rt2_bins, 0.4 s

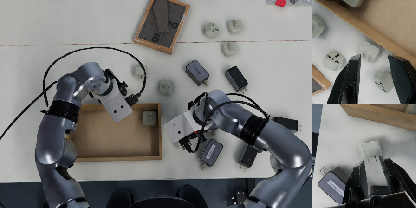R 255 -72 64, -16 30 -94, 88 48 1, 20. L 350 103 85, 6 -24 -97, -50 84 -24, 32. Camera 54 11 917, 31 -1 -95, -2 -100 0

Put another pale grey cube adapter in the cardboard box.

0 128 128 128 128 128 128 193 137 125 124 162 108 88 154
